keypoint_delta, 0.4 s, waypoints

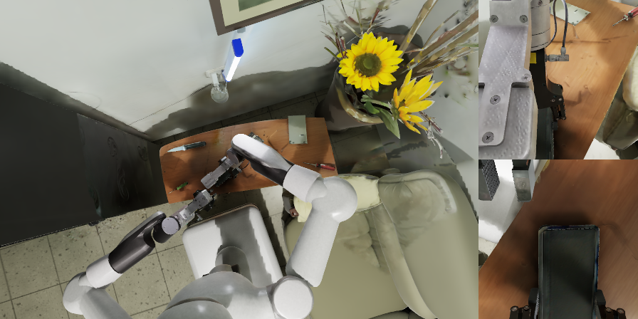R -72 1283 55, -25 94 -22, -65 0 76, 56. L -125 1213 -40, 53 72 45, 65 0 -76, 13. Camera 1308, -1 100 8, 100 1 0

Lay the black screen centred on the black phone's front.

R500501500509500490491500510 L500500500497500504503500497
